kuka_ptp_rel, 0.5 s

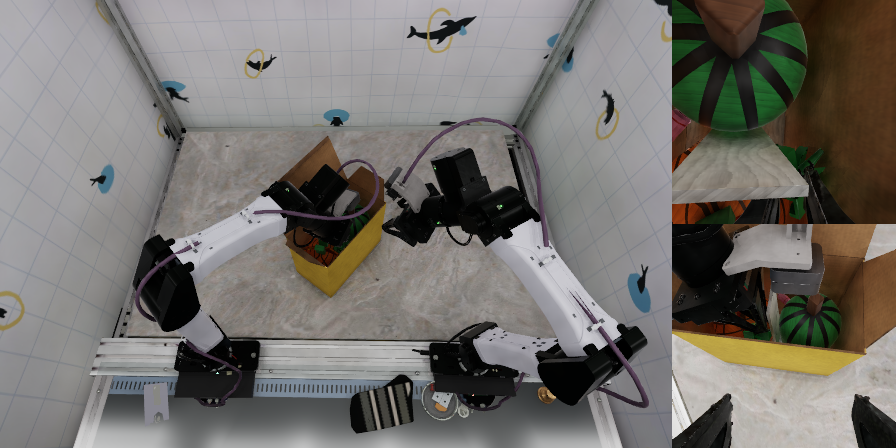R joints 31 67 77 -60 -21 -22, 231 -108 292, 35 60 -72, 86 -52 -1, 64. L joints -47 94 79 -51 9 -18, 250 3 171, 18 -41 -90, -53 -81 26, 14. Camera -165 -14 946, 50 4 -87, 2 -100 -3

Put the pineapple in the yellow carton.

R: GRIP(64.8)
L: PTP_REL {A1 0.22, A2 -0.01, A3 -0.04, A4 0.00, A5 0.09, A6 0.20}
L: GRIP(14.0)
